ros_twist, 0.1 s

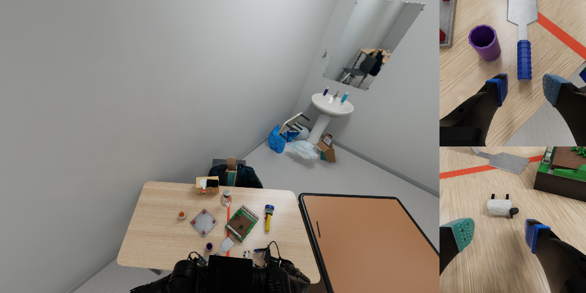R 167 -173 26, 31 84 -44, 94 -35 0, 57. L 116 104 58, 52 -51 -69, -71 -70 -2, 41. Camera -75 47 1195, 70 1 -72, 4 -100 2

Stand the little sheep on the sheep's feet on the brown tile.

right_twist: {linear: {x: 0.021, y: 0.046, z: -0.019}, angular: {x: 0.02, y: -0.03, z: 0.01}}
right_gripper: {position: 0.058}
left_twist: {linear: {x: 0.000, y: 0.000, z: 0.000}, angular: {x: 0.00, y: 0.00, z: 0.00}}
left_gripper: {position: 0.042}
